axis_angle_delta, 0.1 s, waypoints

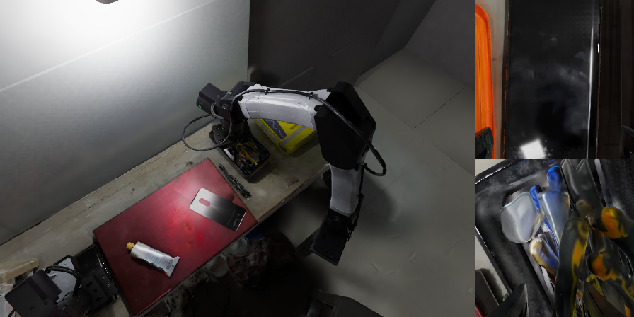R 392 -354 71, 15 -11 -98, -65 -76 -2, 40. L 474 173 46, 38 -17 -91, -37 -93 2, 85. Camera 152 3 759, 25 -41 -88, -86 -52 0

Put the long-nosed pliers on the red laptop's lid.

right position: -1.0 0.1 -1.4; rotation: 0.03 0.97 0.24 2.1; gripper: 3.9
left position: -0.2 0.2 5.6; rotation: -0.25 -0.95 -0.21 6.3; gripper: 8.5
